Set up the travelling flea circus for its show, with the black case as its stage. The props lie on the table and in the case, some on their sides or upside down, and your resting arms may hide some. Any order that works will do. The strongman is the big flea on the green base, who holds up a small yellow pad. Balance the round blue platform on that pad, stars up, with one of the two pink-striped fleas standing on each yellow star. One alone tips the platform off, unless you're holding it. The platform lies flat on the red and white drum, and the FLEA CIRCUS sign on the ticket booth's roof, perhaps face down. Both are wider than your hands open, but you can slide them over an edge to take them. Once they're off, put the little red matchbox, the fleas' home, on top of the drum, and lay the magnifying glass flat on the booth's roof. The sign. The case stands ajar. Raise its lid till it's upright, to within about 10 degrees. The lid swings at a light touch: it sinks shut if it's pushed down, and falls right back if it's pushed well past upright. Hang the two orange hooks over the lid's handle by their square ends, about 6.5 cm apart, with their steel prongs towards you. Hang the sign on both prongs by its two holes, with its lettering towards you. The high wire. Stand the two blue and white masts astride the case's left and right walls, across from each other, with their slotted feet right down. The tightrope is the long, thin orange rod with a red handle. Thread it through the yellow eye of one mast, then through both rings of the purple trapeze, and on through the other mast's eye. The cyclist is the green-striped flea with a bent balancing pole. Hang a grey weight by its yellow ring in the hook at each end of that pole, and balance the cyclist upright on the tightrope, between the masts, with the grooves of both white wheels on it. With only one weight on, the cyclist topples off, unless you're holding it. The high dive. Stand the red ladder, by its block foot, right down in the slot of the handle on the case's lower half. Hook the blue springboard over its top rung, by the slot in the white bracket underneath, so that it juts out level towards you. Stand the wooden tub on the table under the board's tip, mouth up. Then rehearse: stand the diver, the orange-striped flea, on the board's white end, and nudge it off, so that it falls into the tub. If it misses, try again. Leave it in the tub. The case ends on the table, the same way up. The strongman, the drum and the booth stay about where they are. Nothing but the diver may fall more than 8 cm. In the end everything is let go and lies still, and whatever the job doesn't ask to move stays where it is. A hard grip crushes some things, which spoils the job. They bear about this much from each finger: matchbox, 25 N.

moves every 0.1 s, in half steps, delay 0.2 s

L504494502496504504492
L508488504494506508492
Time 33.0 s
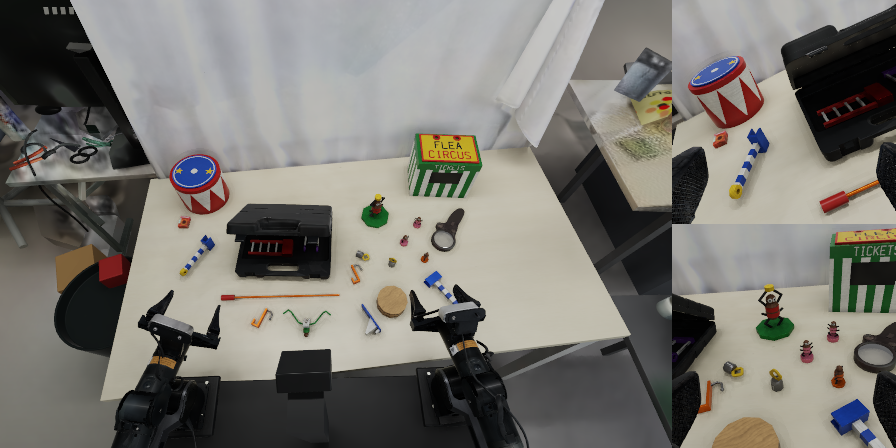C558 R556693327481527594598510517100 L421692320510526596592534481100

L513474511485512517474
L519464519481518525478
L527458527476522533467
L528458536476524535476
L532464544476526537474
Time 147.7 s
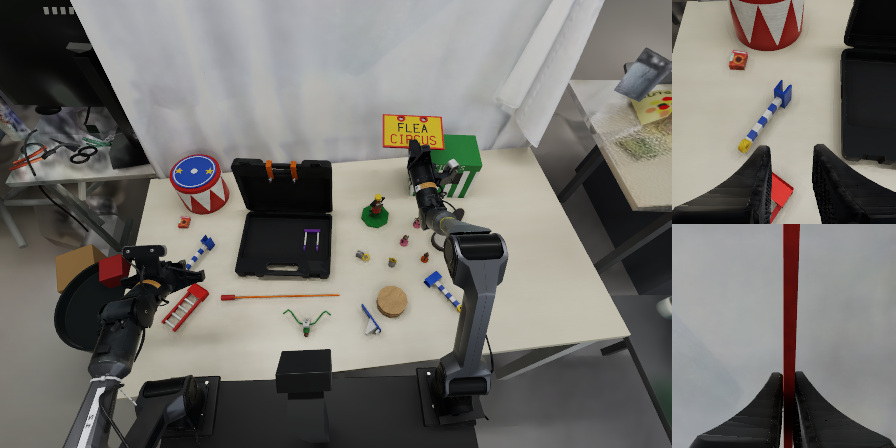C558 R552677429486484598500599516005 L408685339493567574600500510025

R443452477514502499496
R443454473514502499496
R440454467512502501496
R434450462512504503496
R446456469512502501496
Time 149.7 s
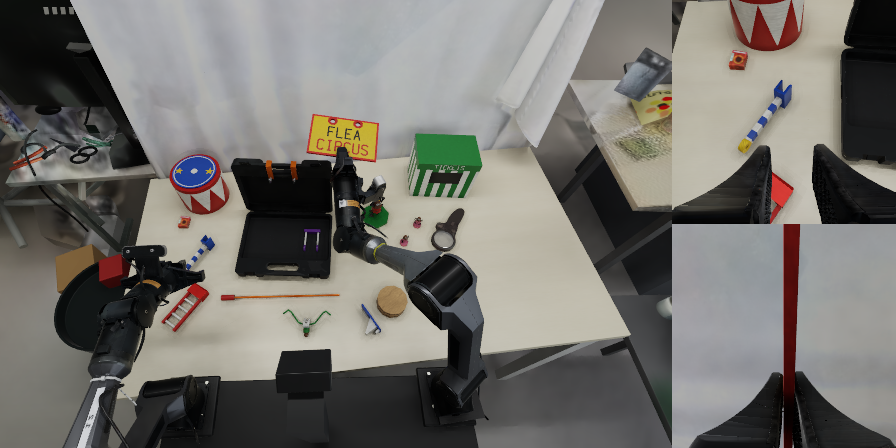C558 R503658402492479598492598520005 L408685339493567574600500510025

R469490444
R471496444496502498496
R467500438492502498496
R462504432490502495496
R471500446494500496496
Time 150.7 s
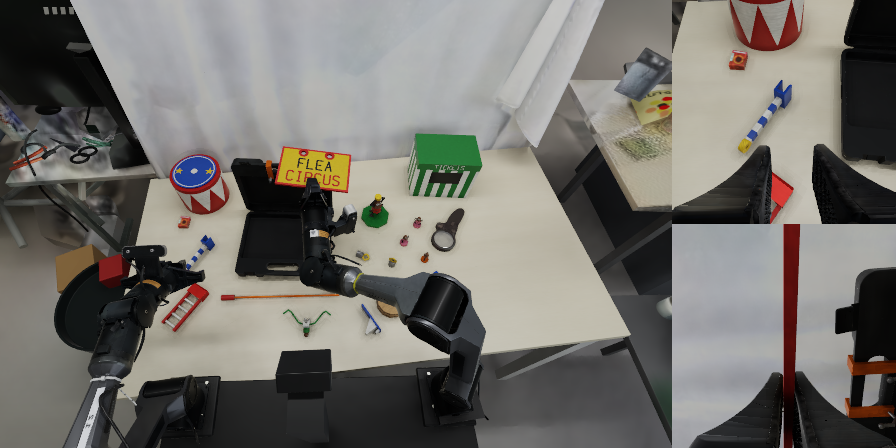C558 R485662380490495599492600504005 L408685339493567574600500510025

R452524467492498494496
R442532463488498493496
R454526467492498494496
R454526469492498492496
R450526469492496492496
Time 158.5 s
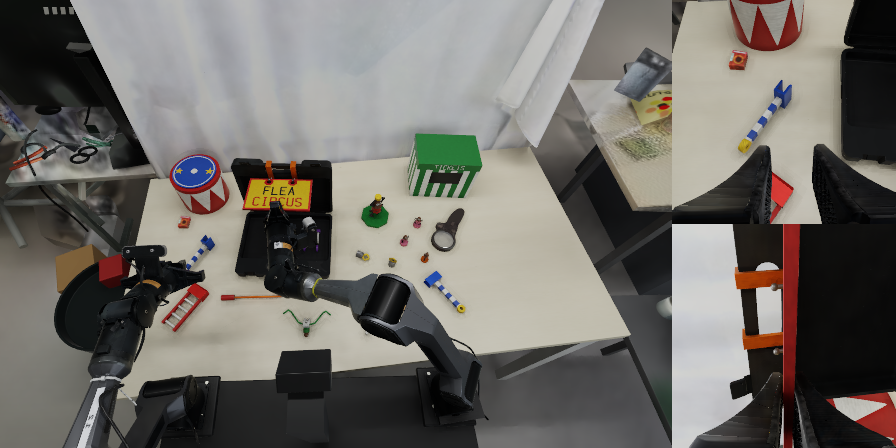C558 R462685381483513598499599486005 L408685339493567574600500510025

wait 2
R500504500500500498514
R500506500
R500512502500500500518
R500510502502500500509
R500510504502500502524
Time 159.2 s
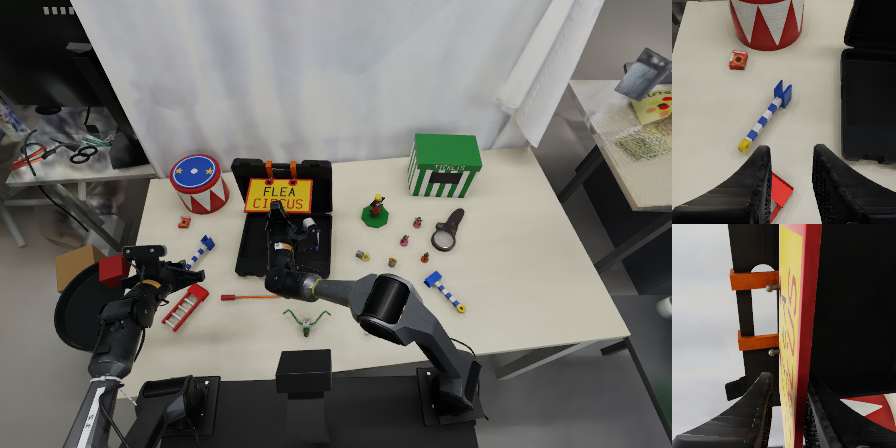C558 R462686381483514598500599486019 L408685339493567574600500510025

R500508506504500502521
R500510508504500502523
R501512510504500500514
R501522516504500500509
R501530520
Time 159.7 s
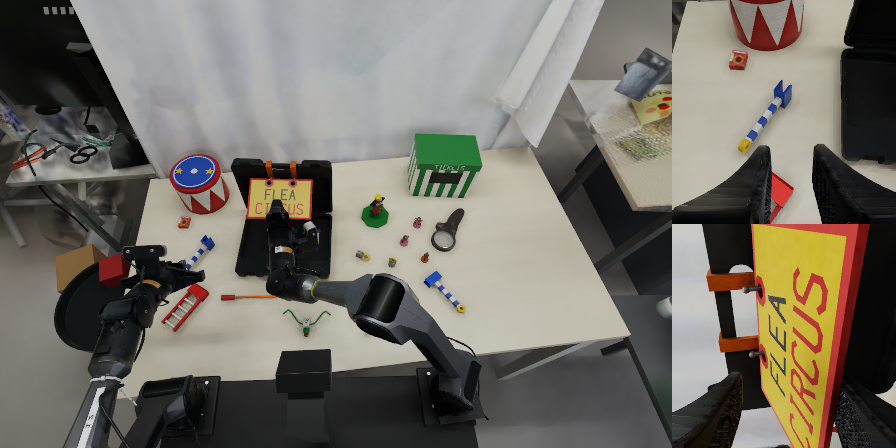C558 R462691381483514598500599485054 L408685339493567574600500510025

R500536528
R500534534
R500528540
R496522544
R493516548504498504500
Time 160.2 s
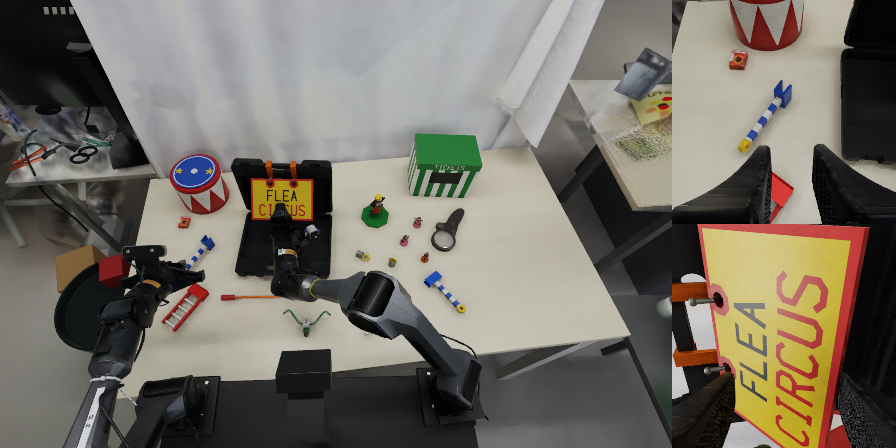C558 R463701386484515598501599485059 L408685339493567574600500510025

R491516548504496504500
R492512536
R493506524
R490500499
R489494481
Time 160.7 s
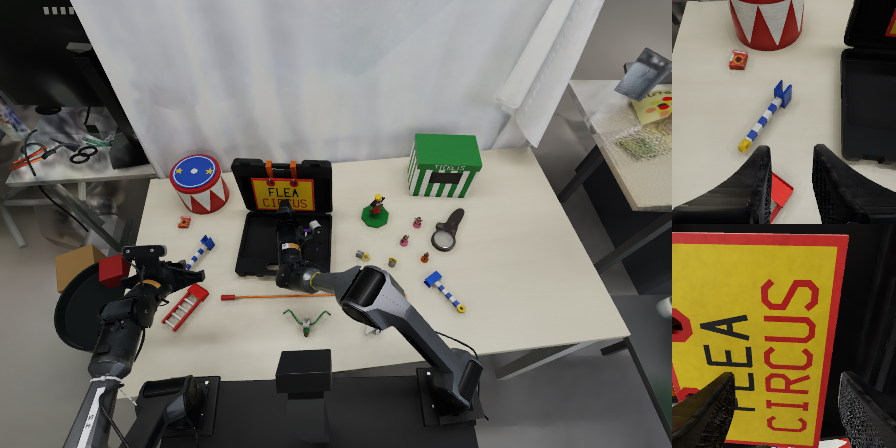C558 R464708394485514598501599486059 L408685339493567574600500510025

R492490468
R496488462
R496478462
R495474476
R497474480
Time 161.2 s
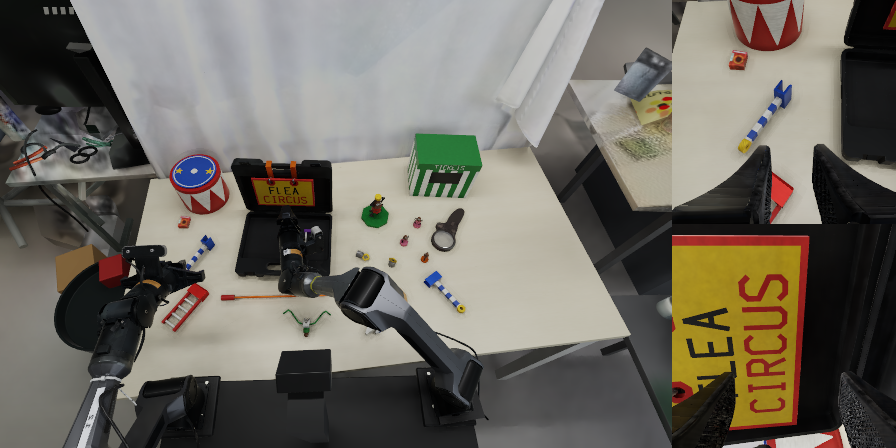C558 R465711390484515597501599485059 L408685339493567574600500510025

R499474482
R499476480
R497474480
R497476480
R499476484
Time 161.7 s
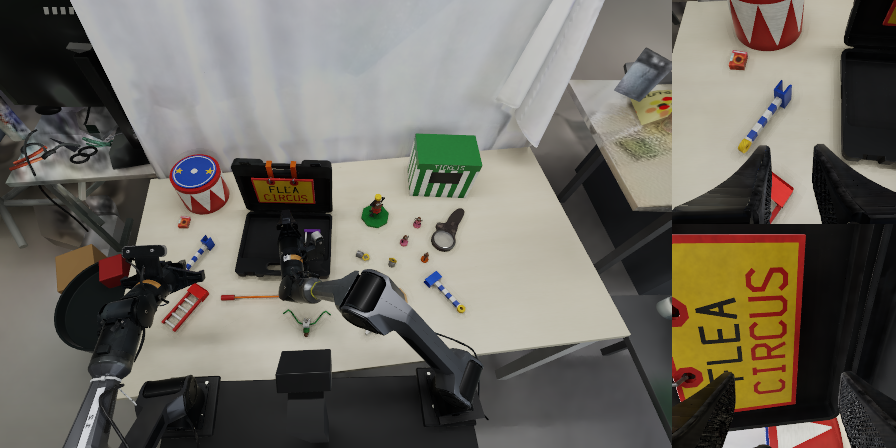C558 R465710386483514598502599486059 L408685339493567574600500510025

R499478488
R499478490
R498480494
R498480496
R498480496
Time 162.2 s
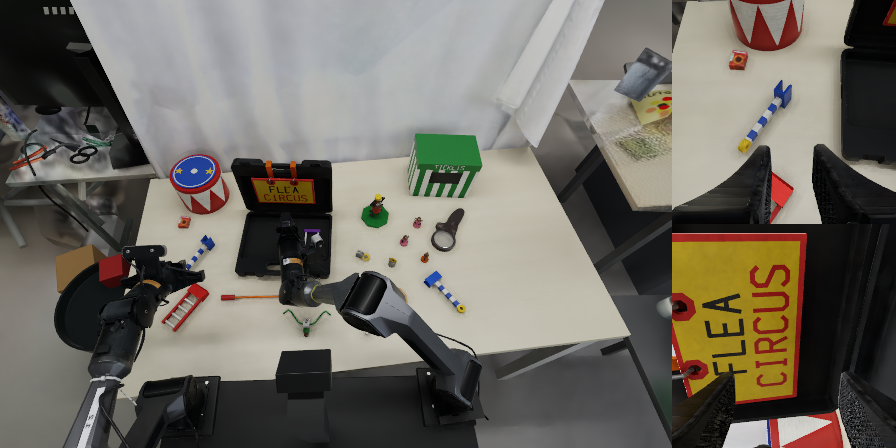C558 R465710384483514598502599486059 L408685339493567574600500510025

R498480496
R498480498
R496482498
R498490498
R498494500
hold
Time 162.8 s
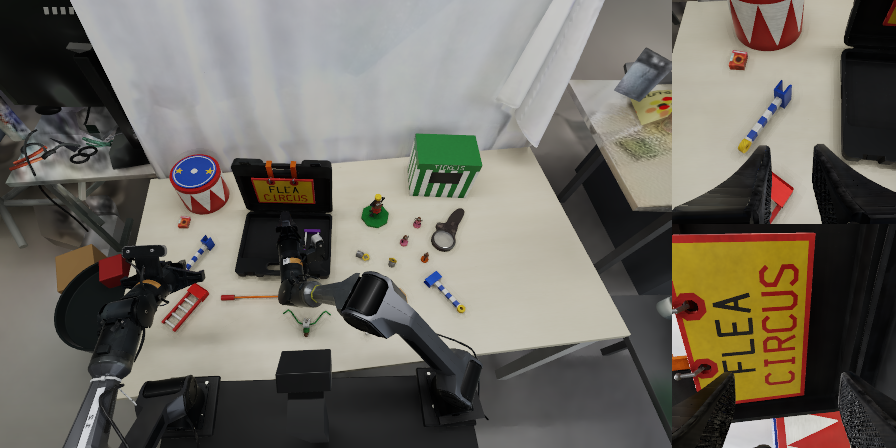C558 R465708384483513598500599487059 L408685339493567574600500510025

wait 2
R512486505498498496500 L500504502500496496500
R526476509498496494500 L500506504498490492500
R543462512499490486500 L498510506499484486500
R555458517499486480500 L493512510497480484500
R559456519499484476500 L493516512497478482500
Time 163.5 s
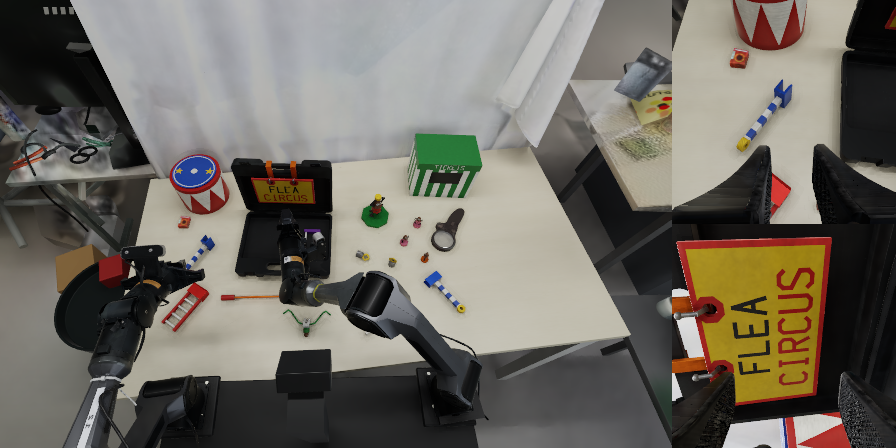C558 R467703383482512598500599487059 L408685339492567574599497513025

R559456517497482474500 L495516514497478482500
R559456517497482474500 L495514514499476482500
R559458515498482472500 L495514516499476480500
R540474510497486478500 L495508512499484486500
R542478508497484476500 L495508512499484486505
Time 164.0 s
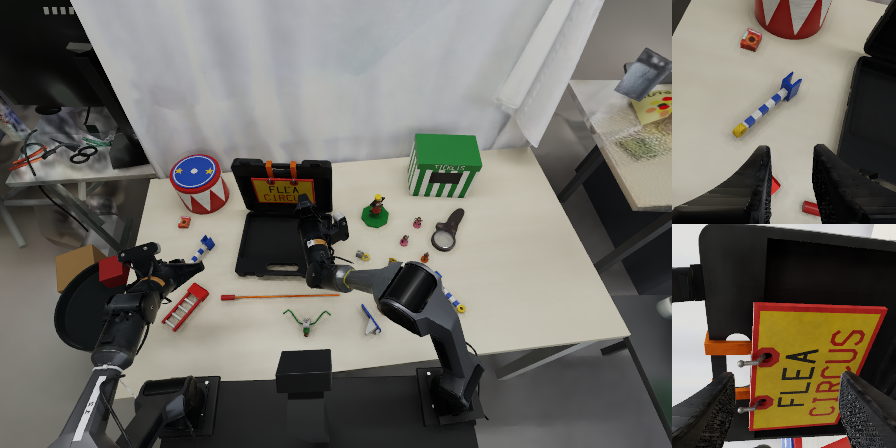C558 R480691387476515596513598488059 L407689340489571570594485530025

R552478509498484472500 L495510514499480484505
R566472510498482466500 L493514514497476480500
R574472506498482462500 L491516516497474478500
R574476498498482460500 L493514516497474478500
R570484494498484462500 L493514514497476480500
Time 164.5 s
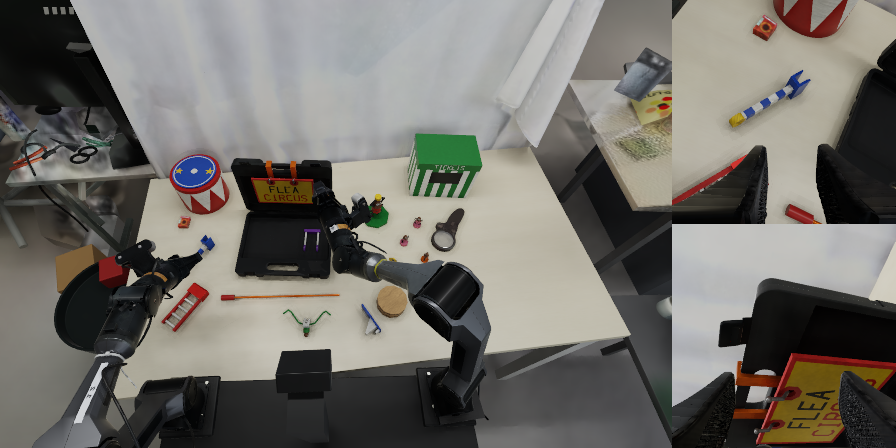C558 R492682390470519593528595490059 L405691342488574567586474544029

R571490488498484460500 L491516514497474478500
R575496482498486458500 L491516514497472478500
R571498480496486460500 L491516514497474478500
R574504474496488460500 L491516514497474478500
R576508470496488460500 L491516514497472478500
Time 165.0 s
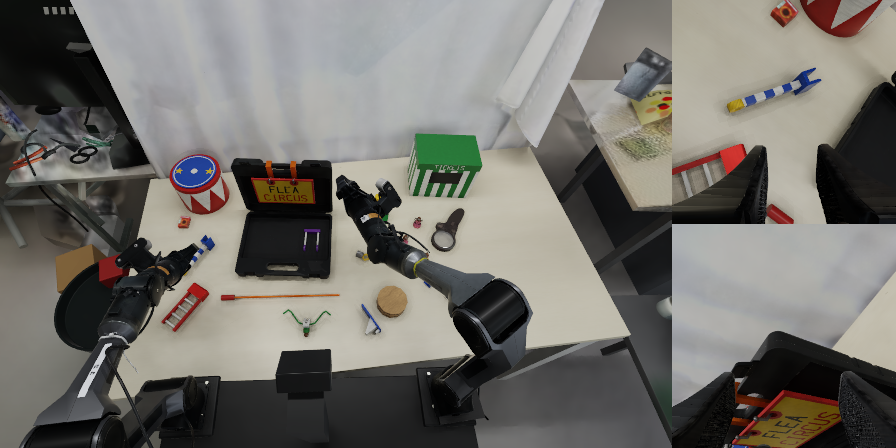C558 R508675388466525591550586495059 L404695345488578561572464560029

R570512470496490462500 L493516512497474478500
R572516466494490460500 L493516512497472478500
R574518462492492458500 L493518512497474478500
R572522462492492460500 L493518512497474478500
R572524460490494459500 L493518512497474478500
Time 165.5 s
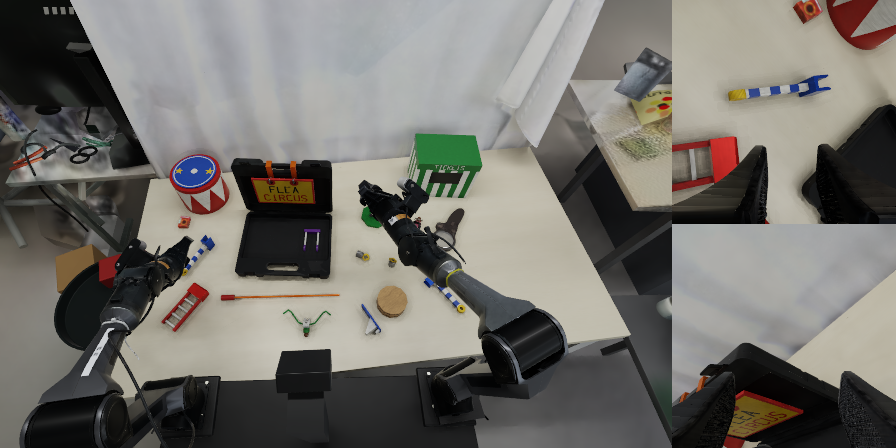C558 R523672383468533589569573498059 L403699347488581557554457572029

R574528456490494459500 L493518514497472476500
R570530456490494461500 L493516512497474478500
R571532452488496461500 L493516512497474478500
R571534448488496461500 L493518512495474478500
R571536448486496461500 L493520512495474478500
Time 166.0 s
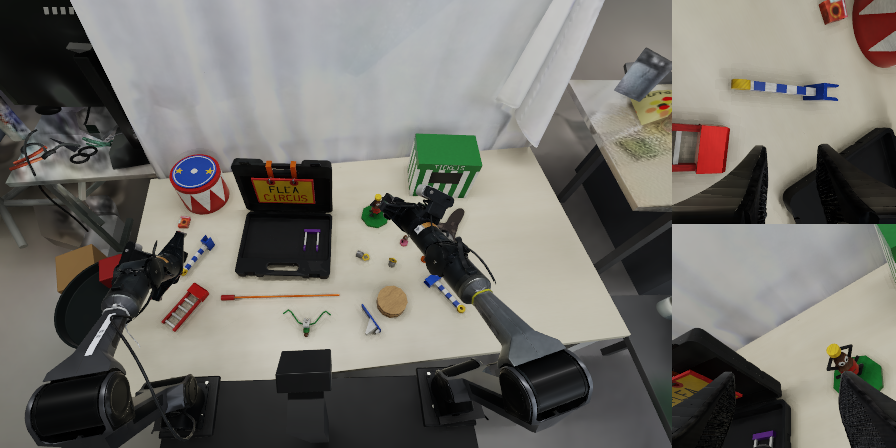C558 R538674374474542587584554499059 L401702349491584554533452581029

R569538446486496461500 L493520510495474476500
R569540444484498463500 L494520508495472476500
R569540442484498463500 L494520508493474476500
R567540440482500463500 L496520506493474476500
R567542438480500463500 L496520506493474476500
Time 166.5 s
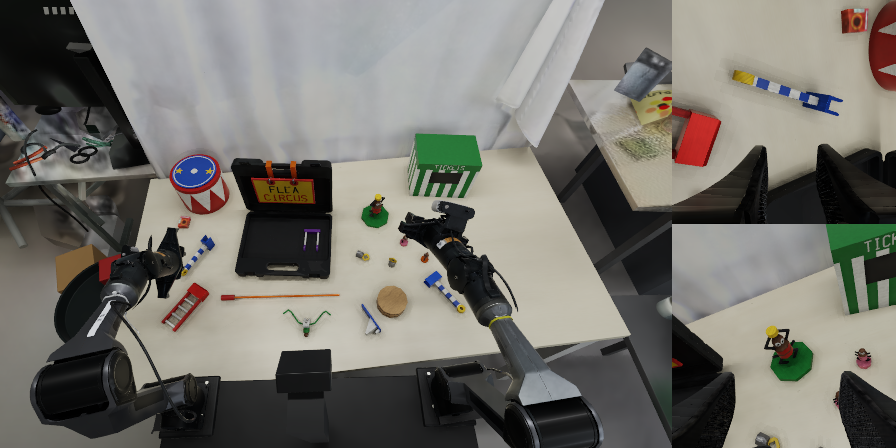C558 R552677364484552584594533497059 L400705352494586551510450586029

R568544436480502465500 L496522506493474478500
R568544434478502465500 L494524508493470474500
R566544431478502467500 L493526510492466470500
R547536450481502475500 L496520506493474478500
R530528468485502483500 L498520506493474476500
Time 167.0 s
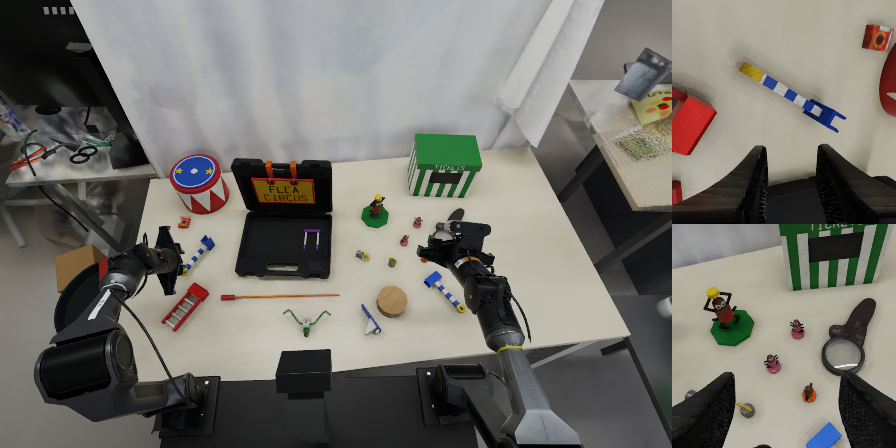C558 R565682352498561579599510494059 L398708354499588547485453587029

R517522479489502489500 L496524508494470472500
R513518485492502496500 L493528510492464468500
R509518488492502498500 L495528512492462466500
R506516492492502500500 L495528512492462464500
R504514492494502500500 L495528512492462464500
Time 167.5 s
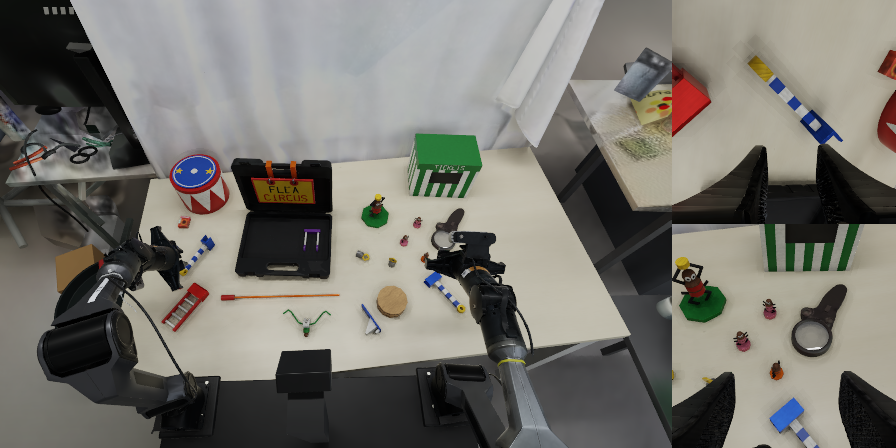C558 R569684347504564576600500494059 L396712357505589545458461582029

R504514492494502500500 L495528512492462464500
R504514492494502502500 L495526512492460464500
R504512494494502500500 L497526510492464466500
R502510496 L500524508494468470500
R500506498 L500520506493474474500
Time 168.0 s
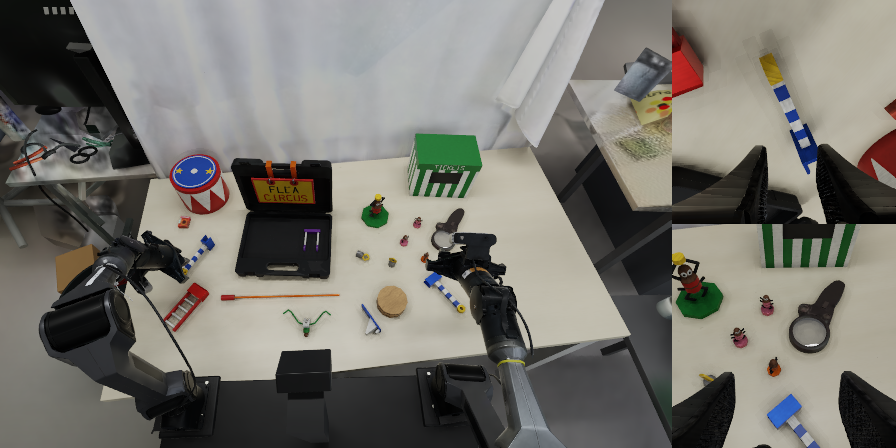C558 R570685346505565575600500493059 L394717360513589544430477567029

L502518504493476476500
L502516506495478476500
L502516504495478478500
L504514502495482482500
L504512502495486484500
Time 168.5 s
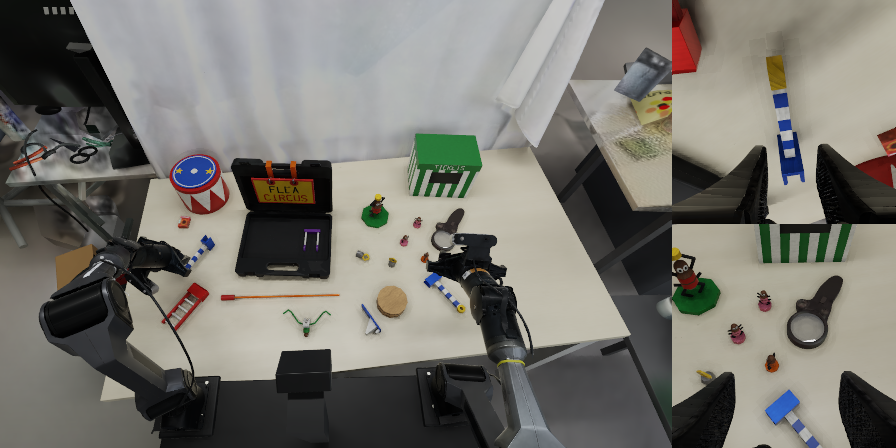C558 R570686346506566575600500493059 L392721362518588545416490553029

L506508500497492490500
L506504496496496492500
L506504496498500494500
L506504494
L506504496
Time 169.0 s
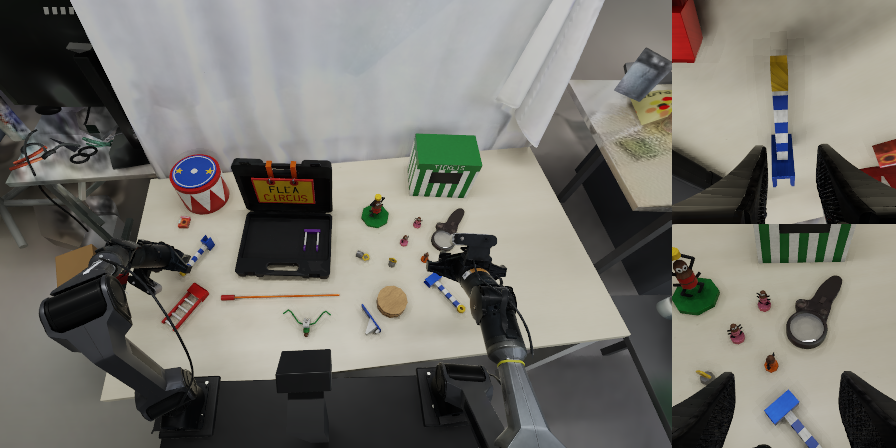C558 R570686346506566575600500493059 L392722363520587545412496546029

L506504496
L504504496
L502502498
hold
hold
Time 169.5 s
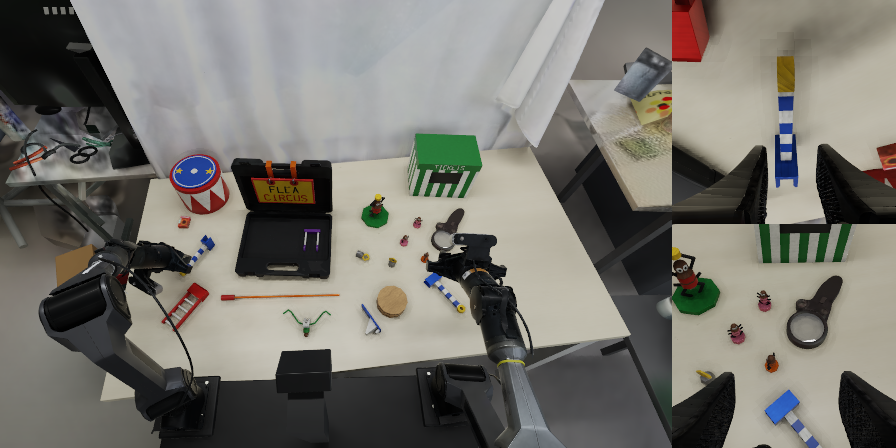C558 R570686346506566575600500493059 L393722363522587545411498546029

L504508502
L508516506
L509534513
L509542517
L507536512
